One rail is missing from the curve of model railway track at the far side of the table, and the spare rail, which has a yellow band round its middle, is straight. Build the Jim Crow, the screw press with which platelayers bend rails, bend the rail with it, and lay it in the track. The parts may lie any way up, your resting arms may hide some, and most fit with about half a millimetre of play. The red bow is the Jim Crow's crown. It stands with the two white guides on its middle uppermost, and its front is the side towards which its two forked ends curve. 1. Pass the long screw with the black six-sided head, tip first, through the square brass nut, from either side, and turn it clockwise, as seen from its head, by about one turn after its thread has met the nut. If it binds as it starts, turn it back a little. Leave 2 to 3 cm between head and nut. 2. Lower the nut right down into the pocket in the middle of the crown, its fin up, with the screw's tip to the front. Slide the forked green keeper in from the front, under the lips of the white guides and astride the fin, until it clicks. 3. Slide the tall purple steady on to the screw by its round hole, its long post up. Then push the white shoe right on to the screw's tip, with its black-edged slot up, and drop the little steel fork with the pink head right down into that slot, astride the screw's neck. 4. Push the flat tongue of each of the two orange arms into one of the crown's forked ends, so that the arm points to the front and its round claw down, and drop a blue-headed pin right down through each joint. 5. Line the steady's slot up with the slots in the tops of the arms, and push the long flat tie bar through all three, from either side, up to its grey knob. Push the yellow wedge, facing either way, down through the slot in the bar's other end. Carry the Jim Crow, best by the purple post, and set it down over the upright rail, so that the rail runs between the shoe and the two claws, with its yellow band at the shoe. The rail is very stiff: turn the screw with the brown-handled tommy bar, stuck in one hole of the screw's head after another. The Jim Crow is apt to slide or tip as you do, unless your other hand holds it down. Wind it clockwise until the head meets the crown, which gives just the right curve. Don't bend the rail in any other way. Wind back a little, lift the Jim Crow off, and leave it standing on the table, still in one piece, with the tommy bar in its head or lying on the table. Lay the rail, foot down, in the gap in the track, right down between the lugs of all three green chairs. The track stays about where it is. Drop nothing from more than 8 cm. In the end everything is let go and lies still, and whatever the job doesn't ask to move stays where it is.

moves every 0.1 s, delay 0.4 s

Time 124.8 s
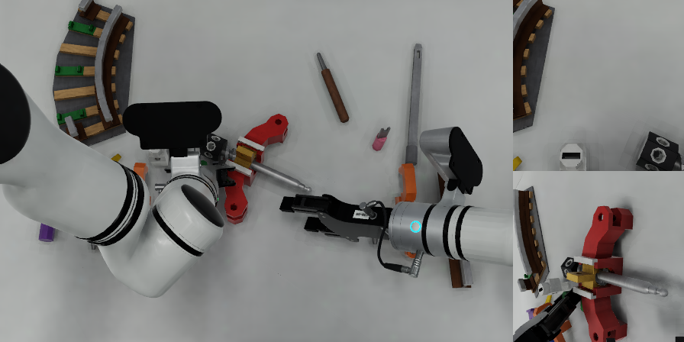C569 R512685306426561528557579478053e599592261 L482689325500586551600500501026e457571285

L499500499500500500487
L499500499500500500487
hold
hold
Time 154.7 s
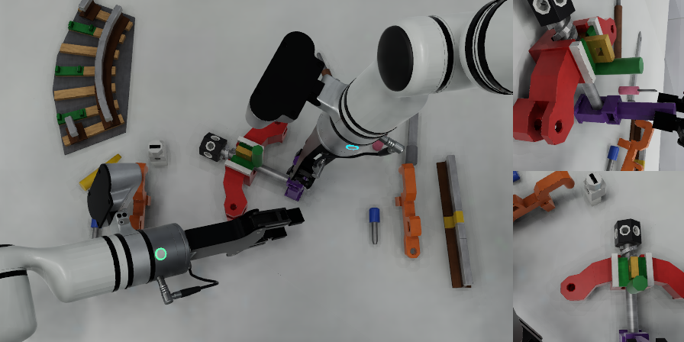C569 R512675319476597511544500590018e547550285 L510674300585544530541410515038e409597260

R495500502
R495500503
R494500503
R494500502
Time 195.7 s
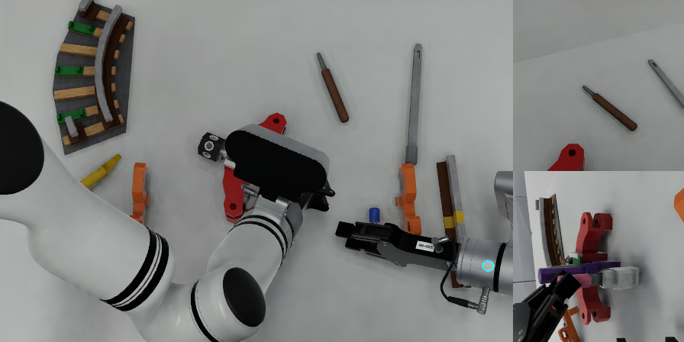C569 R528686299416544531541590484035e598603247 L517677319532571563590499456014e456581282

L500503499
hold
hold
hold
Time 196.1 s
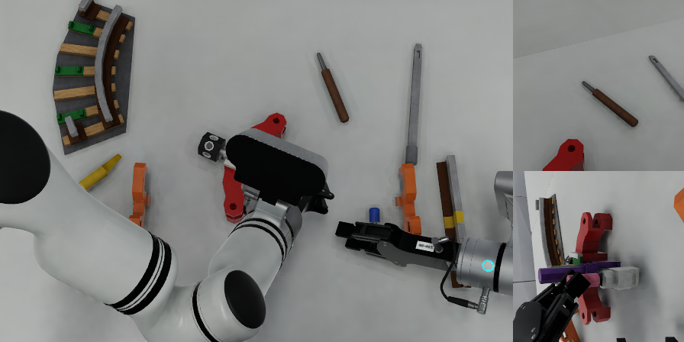C569 R528686299416544531541590484035e598603247 L517679319532571563590499456014e457583282

L500500500500500500518
L500500500500500500518
L500500500500500500514
hold
hold
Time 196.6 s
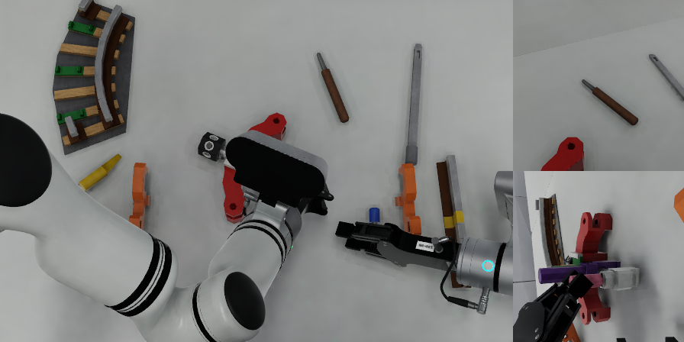C569 R528686299416544531541590484035e598603247 L517680319532571563590499456014e457583281

hold
hold
L499497497
L497493494
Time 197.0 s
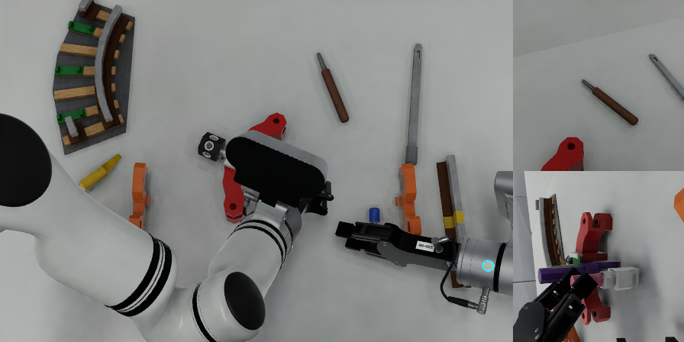C569 R528686299416544531541590484035e598603247 L517680319532571563590499456029e457583281

L495489491
L494486492
L494486491
L493486491
L480491493498497501500
L468496494496494501500
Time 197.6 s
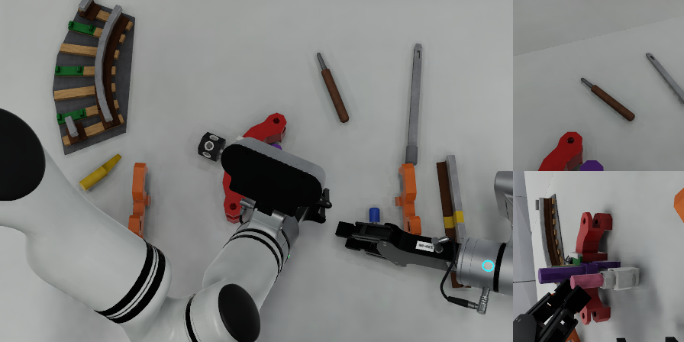C569 R528686299416544531541590484035e598603247 L516677315532571563590499455029e456582282

L462498496496492501500
L461499495496492502500
L461499495496493502500
L462499495496493502500e473497502
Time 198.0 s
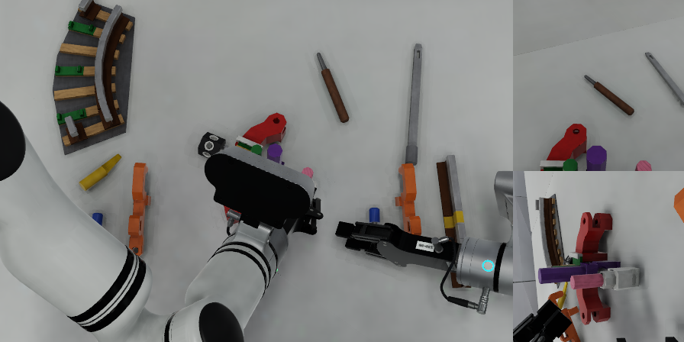C569 R528686299416544531541590484035e598603247 L511673311531572562590498457029e453580284

L462499496496492502500e473497500
L461499495495492501500
L461499494496492501500
L461499495496492502500
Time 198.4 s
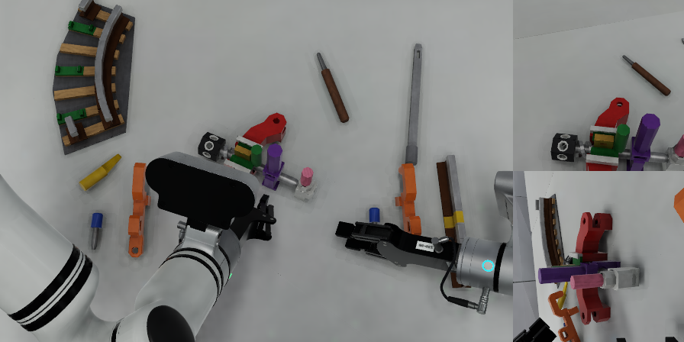C569 R528686299416544531541590484035e598603247 L496673308523577560594498467029e445577285

L462499494496493502500
L464498495497493502500
L476499497498495501500
L481499498498496501500
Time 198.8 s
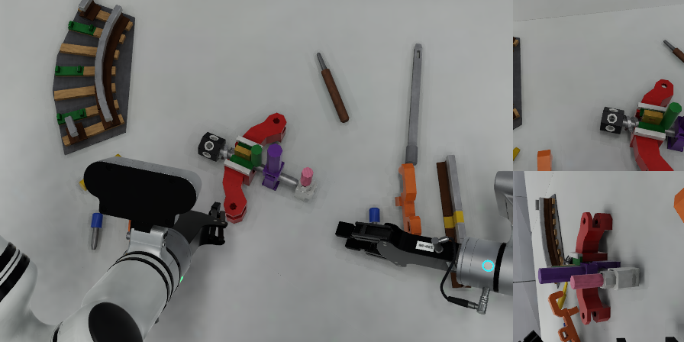C569 R528686299416544531541590484035e598603247 L482673305516581557597497477029e435576285

L481499497498496501500
L481499497499496501500
L485500497499497501500
L488499498
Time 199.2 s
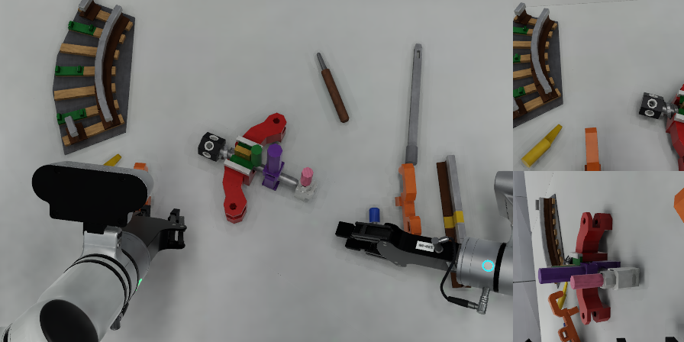C569 R528686299416544531541590484035e598603247 L470672303510584554599498485029e428573284

L490499499499498501500
L491499499
L492499499499498500500
L492500499
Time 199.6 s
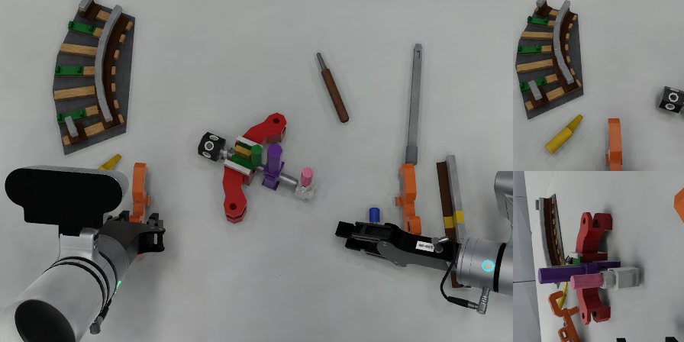C569 R528686299416544531541590484035e598603247 L464672301507585553599499489029e424572283

L492500499499498501500
L494499499
L497499500
hold
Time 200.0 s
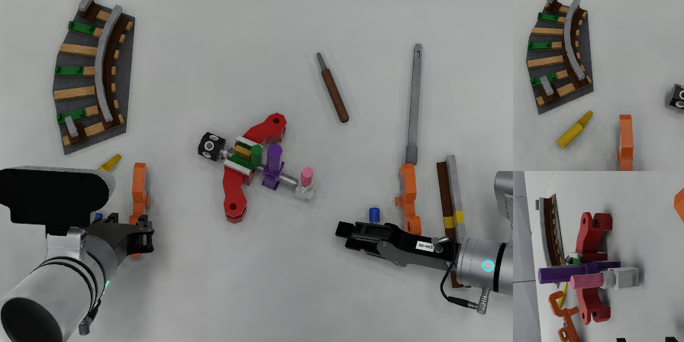C569 R528686299416544531541590484035e598603247 L461672301505585552600499491029e422571283

hold
hold
L501509512
L502519523
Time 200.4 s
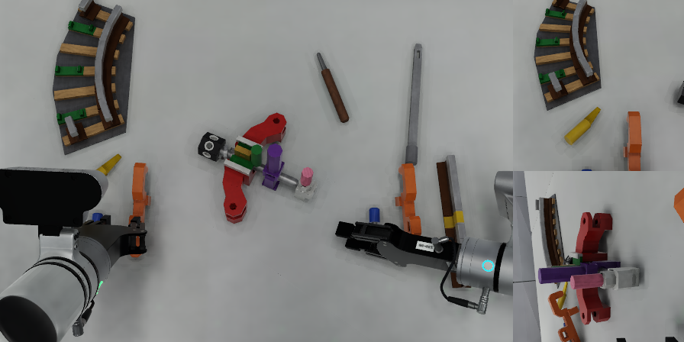C569 R528686299416544531541590484035e598603247 L459672300504586551600500493029e421570283

L501516519
L503516514
L503518515
L502517514
L501515509
L501514506
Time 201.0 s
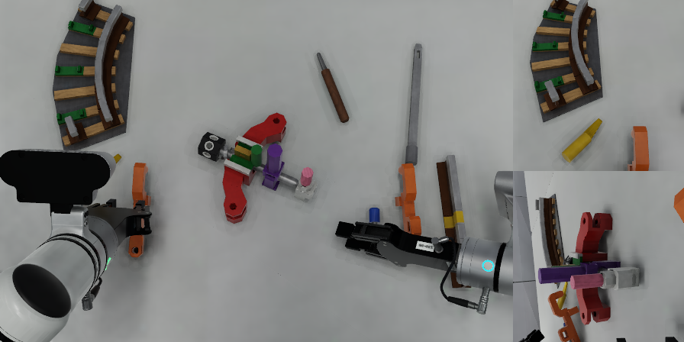C569 R528686299416544531541590484035e598603247 L459678308504586552600500493029e422571283

L501512504
L501509503
L501507502
L501506502
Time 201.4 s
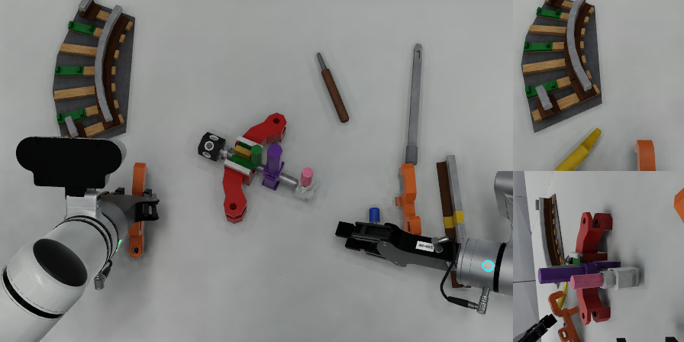C569 R528686299416544531541590484035e598603247 L460683313504586552600500493029e424573283

L501506502
L501506503
L501506503
L500505501
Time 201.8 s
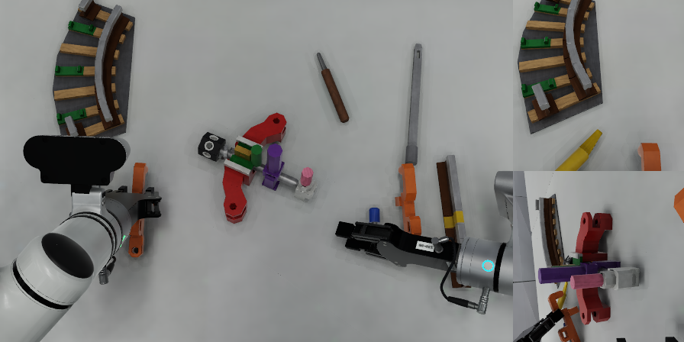C569 R528686299416544531541590484035e598603247 L460687315503586551600500493029e425576282

L500504499500501500471
L500502499500501500471
L500501499500500500483
L500501499500500500488
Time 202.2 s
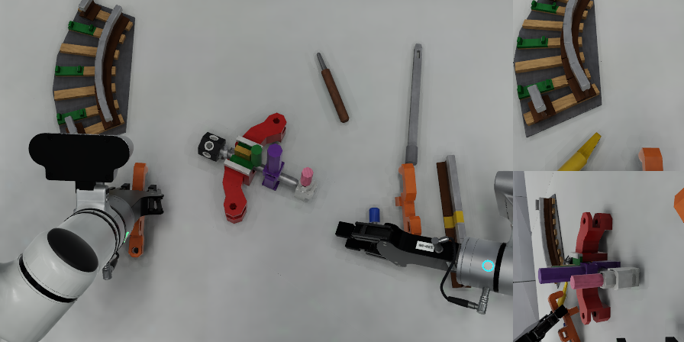C569 R528686299416544531541590484035e598603247 L460689316504586551600500493029e425577282

L500501499500500500488
L500501499500500500488
hold
hold
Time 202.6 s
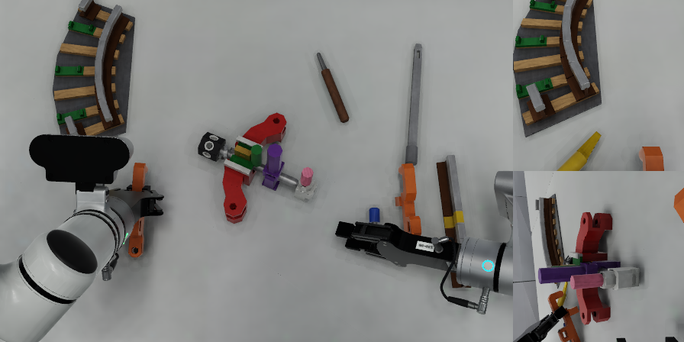C569 R528686299416544531541590484035e598603247 L460690316504586552600500492014e425578282

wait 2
L502489496500504499490
L505477493500508499490
L508477490501513499490
L511483487502518499490
L512489482502519500490
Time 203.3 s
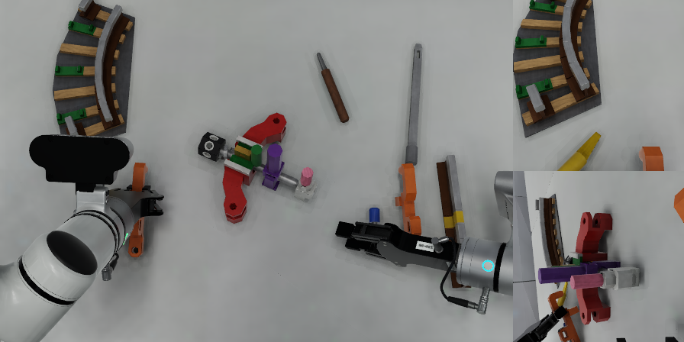C569 R527686299416544531541590484035e598603247 L461689316505586551600499491014e424577282

L512490482502518501490
L514491481502519501490
L515491482502519501490
L517492483502519502490
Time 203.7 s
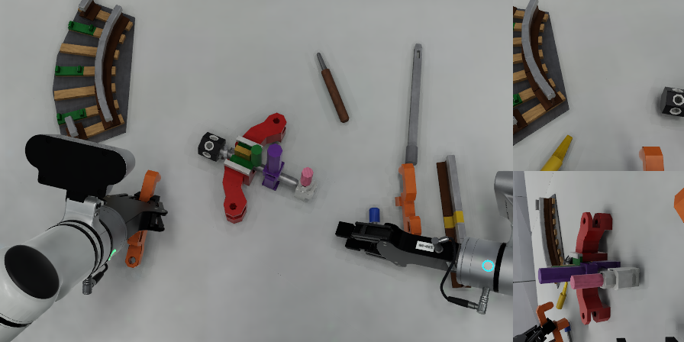C569 R527686299416544531541590484035e598603247 L465683311516585550596498473014e420571282

L519493484503519502490
L521494486503519502490
L522495485502519503490
L525496487502519504490
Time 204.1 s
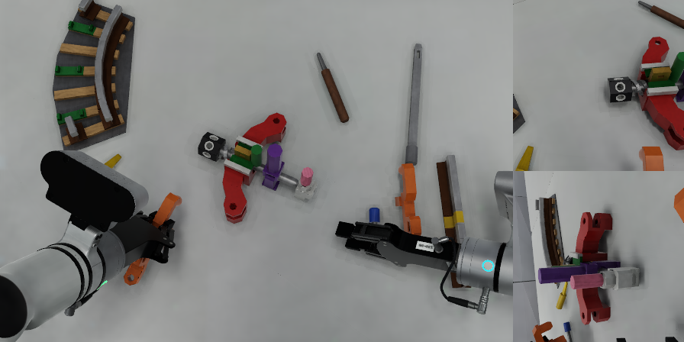C569 R527686299416544531541590484035e598603247 L470679302528584546585500448014e418569281

L526497488502519504490
L526498489502519504490
L525499491501519504490
L526500493501519505490
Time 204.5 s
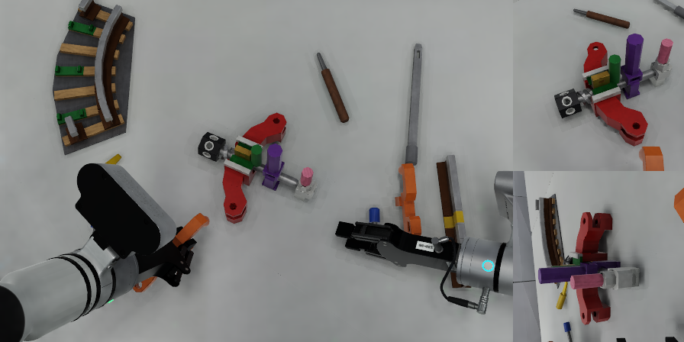C569 R527686299416544531541590484035e598603247 L479677296536584539565507425014e423566284

L526500494501519505490
L527501494501519505490
L525502495501519506490
L526503498500519506490
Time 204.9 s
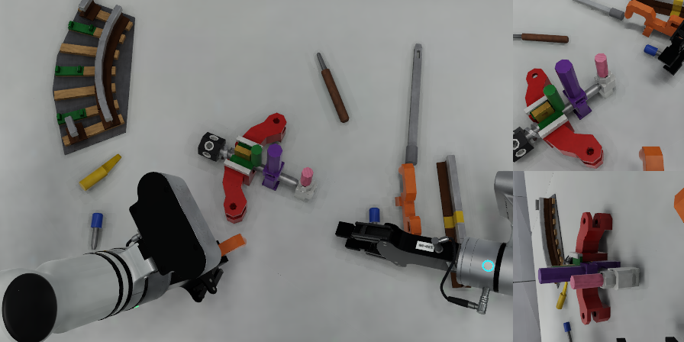C569 R527686299416544531541590484035e598603247 L488677291541586531545511411014e432562287

L526505500499519506490
L524507504499519506490
L522509506498519506490
L520511508497519506490
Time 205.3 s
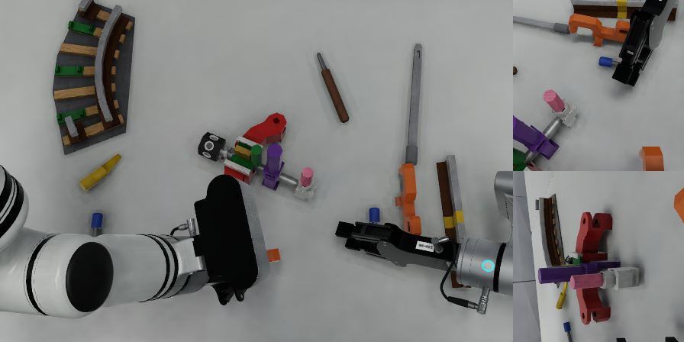C569 R527686299416544531541590484035e598603247 L499678289540589519515514402014e448556288

L518512509496519506490
L511508504498511503490
L509508502497509503490
L509509502496511504490
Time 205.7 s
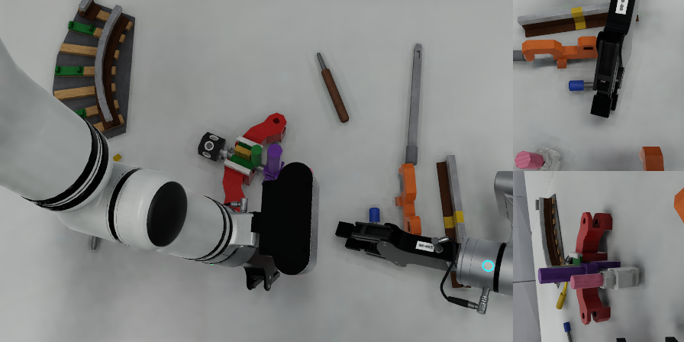C569 R527686299416544531541590484035e598603247 L508681291536593506488512401014e460554286

L511508506497510503490
L505507500497506502490
L503507498498504501490
L503508499499504501490
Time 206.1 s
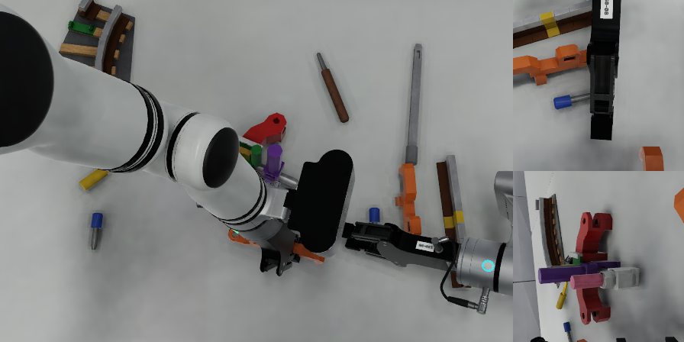C569 R527686299416544531541590484035e598603247 L513684295531595496469506405014e464559285

L504507500499503501490
L503507499498503501490
L502507499498503501490
L502507499
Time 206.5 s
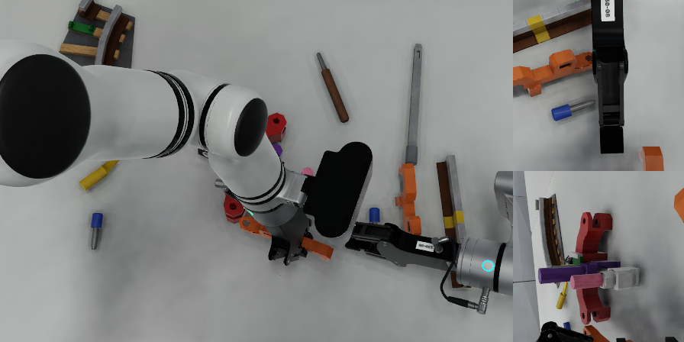C569 R527686299416544531541590484035e598603247 L515687296528596491461503408014e467564284

L502505498
L501503498
hold
hold
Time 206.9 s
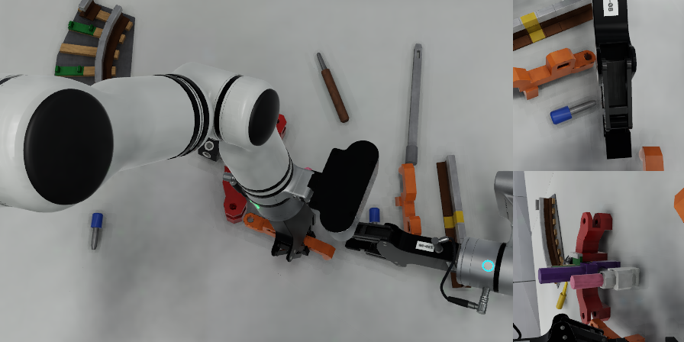C569 R527686299416544531541590484035e598603247 L516690297526596488457500410014e469570282

hold
hold
L500499502500501500490
L499499504
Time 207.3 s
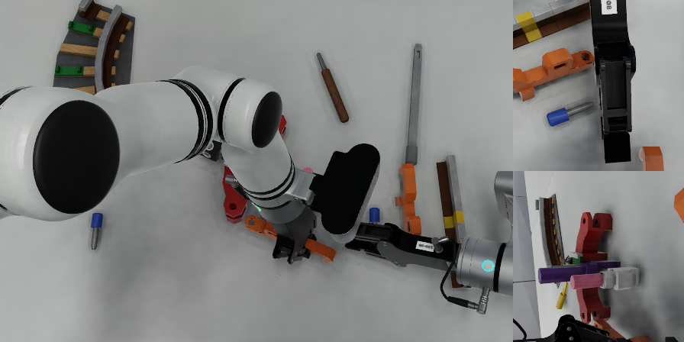C569 R527686299416544531541590484035e598603247 L516691296525596488457500410014e469572282

L500499502
hold
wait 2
L500500499
L499500500
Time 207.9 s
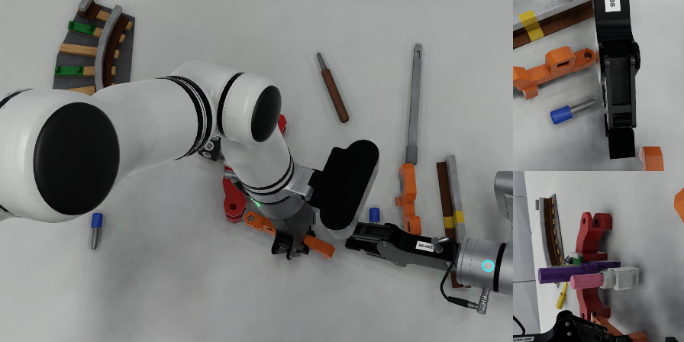C569 R527686299416544531541590484035e598603247 L516690298525596488456500410014e469572281

L498500501
L496500502
L495500502
L494500503
L495501503
L495500504
L494500505
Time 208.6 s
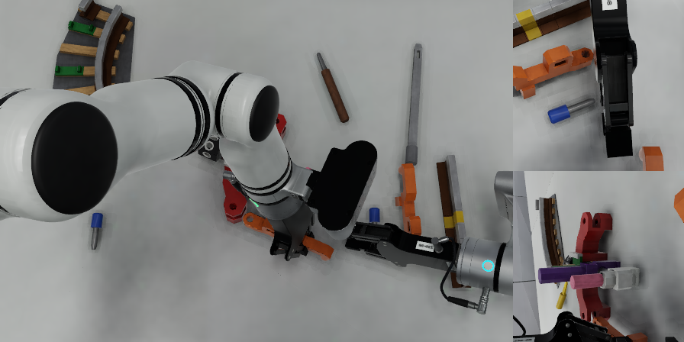C569 R527686299416544531541590484035e598603247 L515691297525596487456500410014e468572282

L495500504
L497500503
L498500502
L499500502
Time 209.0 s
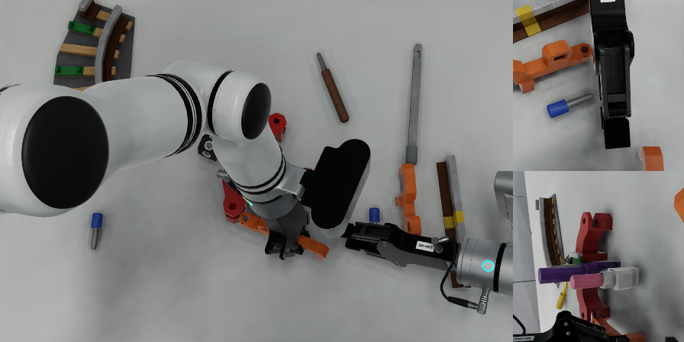C569 R527686299416544531541590484035e598603247 L514691298526596487456500410014e467572282

L499500502
L499500502
hold
hold
hold
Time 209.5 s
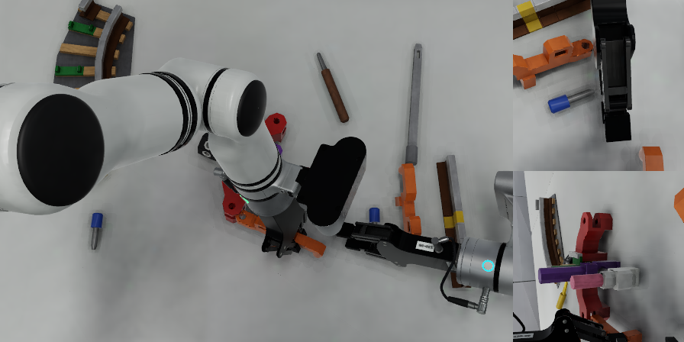C569 R527686299416544531541590484035e598603247 L513691298525596487456500410014e467572282

hold
L499499500500501500490
L498499501500502500490
L498499501
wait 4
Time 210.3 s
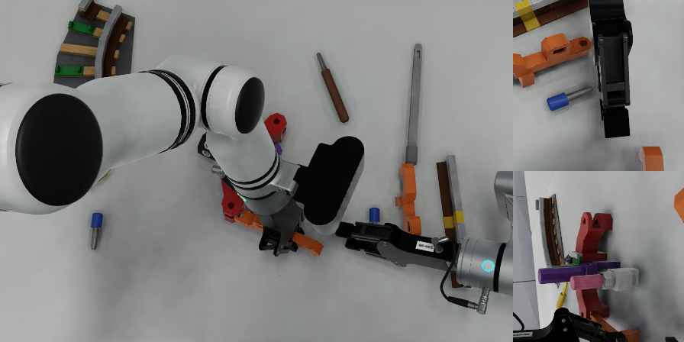C569 R527686299416544531541590484035e598603247 L512691299525596487455500411014e466572282

L498500501500501499508
L496500502
L496500502
L496501501
L494501501500501501500
L495501501
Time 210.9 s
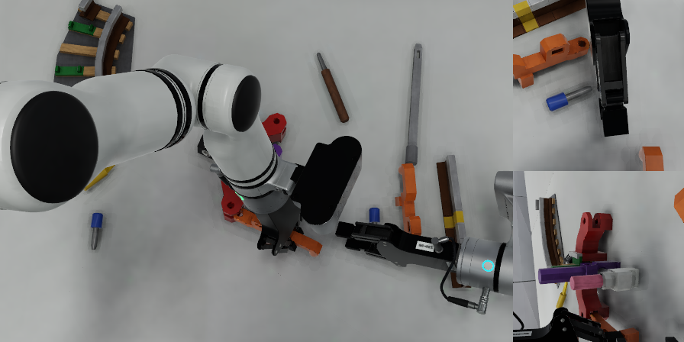C569 R527686299416544531541590484035e598603247 L512690299526596487454500411014e466572283

L496500502
L496500504
L496500503
L498500501
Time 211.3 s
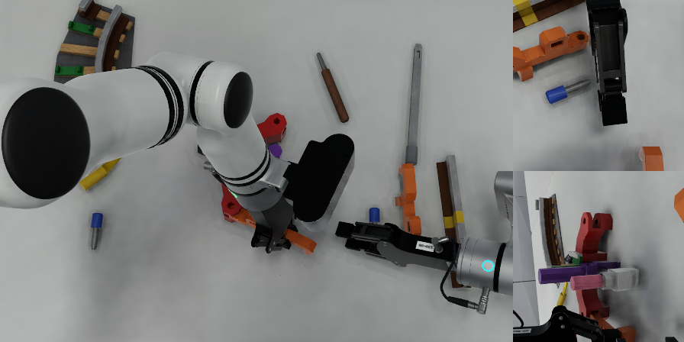C569 R527686299416544531541590484035e598603247 L510691299525596487453500411014e465572283

hold
hold
hold
L500501500499500500521
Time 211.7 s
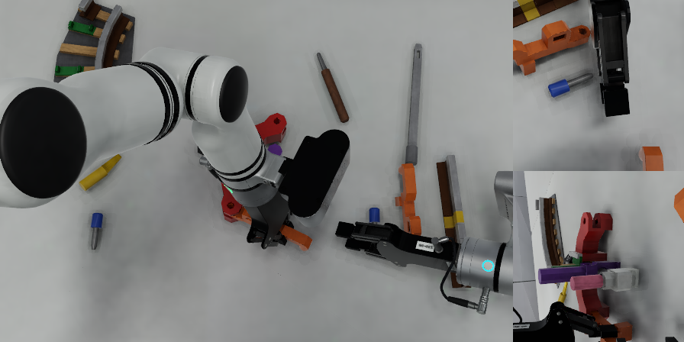C569 R527686299416544531541590484035e598603247 L509690301525596487453500412014e464573283

L500500500499500500521
L501501498500500500514
L501501497
hold
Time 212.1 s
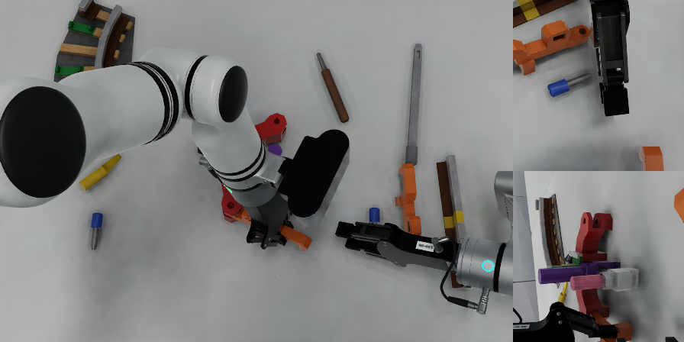C569 R527686299416544531541590484035e598603247 L509690301525596487453500412014e464573283

L500499502
hold
L498495501
L497490502
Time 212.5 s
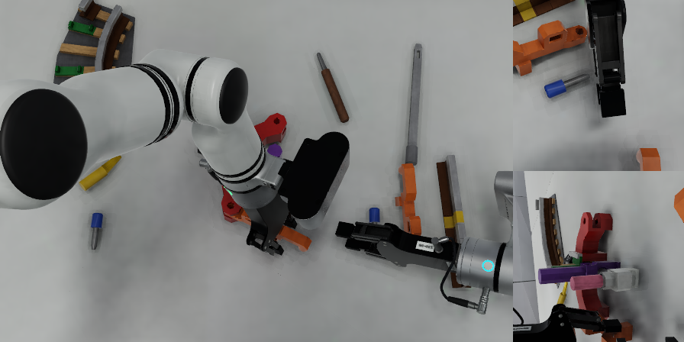C569 R527686299416544531541590484035e598603247 L509691300525596486453499412034e464573283

R498487505505496496491 L497486504
R497473511509491493491 L497484504
R502477512508493494494 L498488503
R504479513508493493500 L498488504
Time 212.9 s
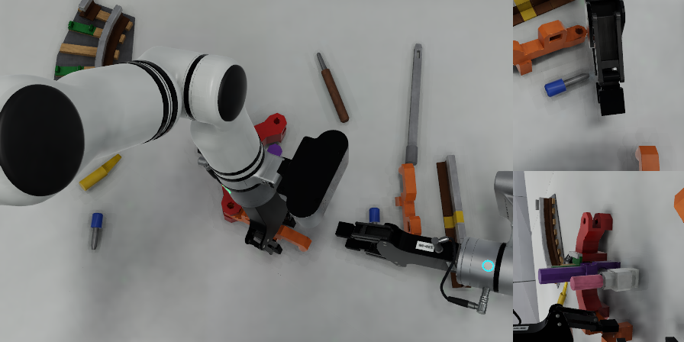C569 R527686299416544531541590484035e599602248 L508690300524596486453499412034e464572284

R500473512509490492500 L498486503
R500476513508492494500 L498488503
R502478512508492493500 L492493501499492501484
R499473512510489492500 L485497498498485503484
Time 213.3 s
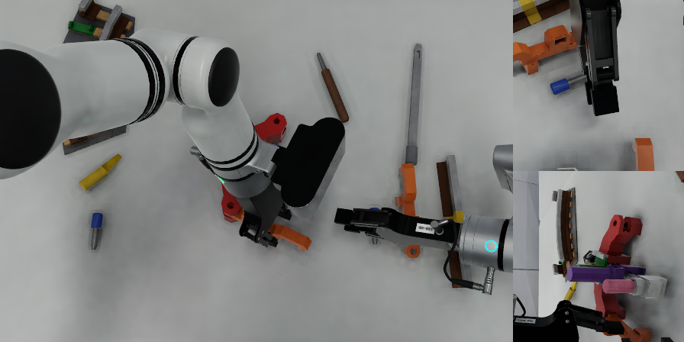C569 R526678302416547528548588497027e604595251 L507685301524596486453499412034e462566285

R499476513508492495500 L487498500499490503490
R500477512507492495500 L488497501500490503500
R499472512509489493500 L484497499499485504500
R498475513508491495500 L487497499499489502500
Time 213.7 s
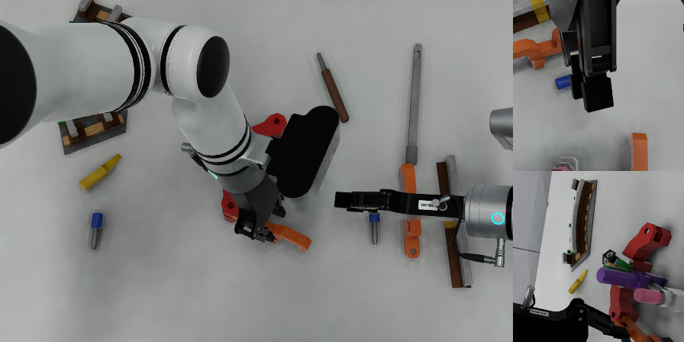C569 R525668306417551522555582514027e608585256 L504681301524596487460497408024e460561286

R499477512508491495500 L488497501500489502500
R499473511509489494500 L483497499499485503500
R498475511508491496500 L488497499499489502500
R498476510508491496500 L488497501500489502500
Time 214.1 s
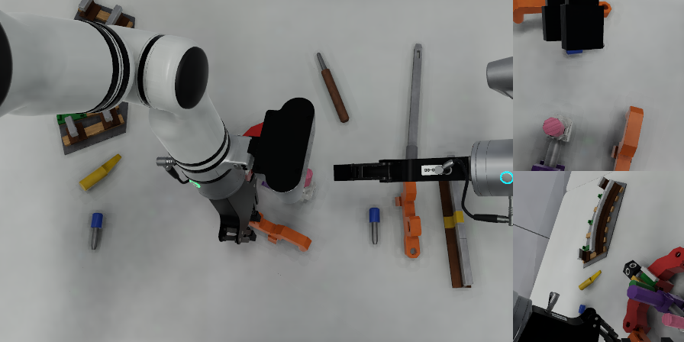C569 R524658311418555518558576531027e608574262 L498680301521597489477494403019e459556286

R498472512509488495500 L484498499500485503500
R499476513507491496500 L487498499500489503500
R500490506503497498500 L487497500500488502500
L483497499499483503500
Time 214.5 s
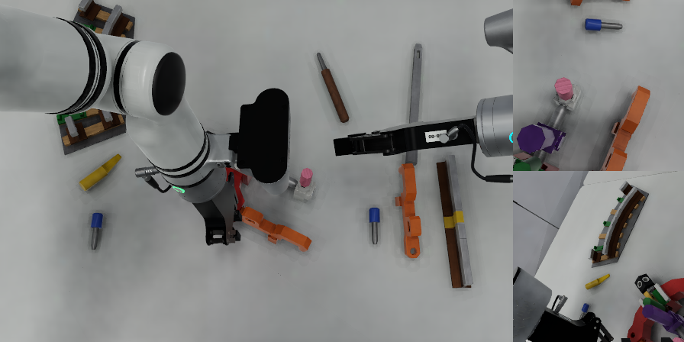C569 R523649315420558514558569545027e607566266 L493680300520598491493492401019e458553287

L478497498499481503500
L480496499500482503500
L479496498500482503500
L480496499501482503500
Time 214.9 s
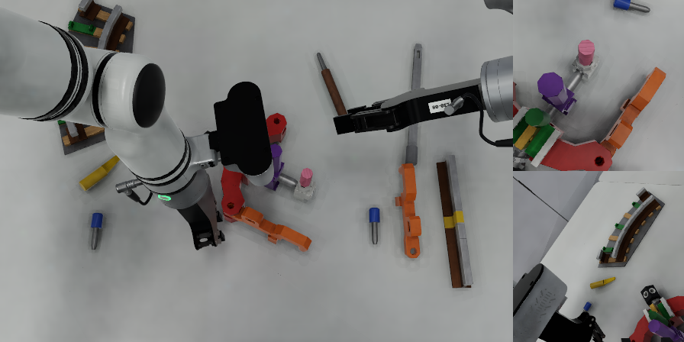C569 R523641318421561510555562557027e604560269 L487679300518598494512492401019e458549286

L479497499500481503500
L480497499500481502500
L479497498501481502500
L478497497501481502500
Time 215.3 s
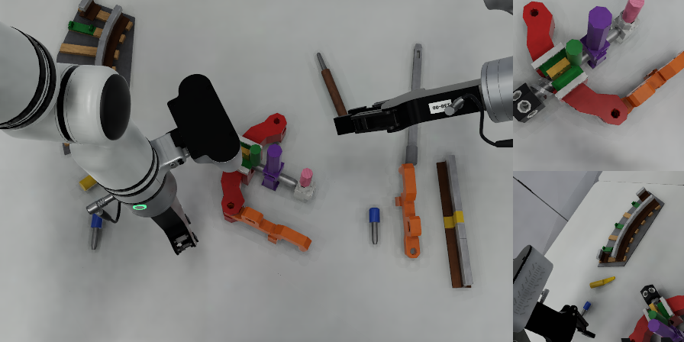C569 R523641318421561510555561557027e604560269 L477678298513599498543492410019e456545286

L479497498501481502500
L479497499501480502500
L479497498501480502500
L478497498501481502500
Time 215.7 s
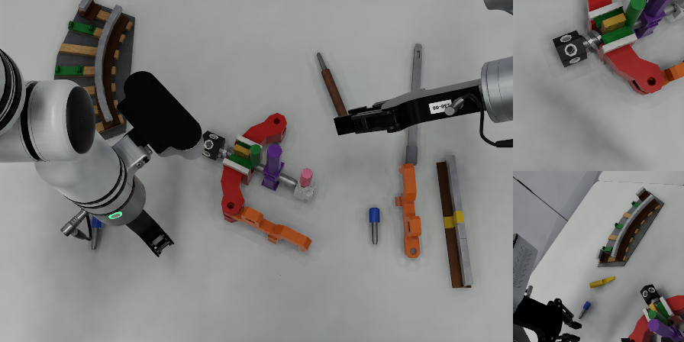C569 R523641318421561510555561557027e604560269 L468677297510600501566494425019e455542285

L478497497502481501500
L478497497502481501500
L487498498501488501500
L488499499501490501500
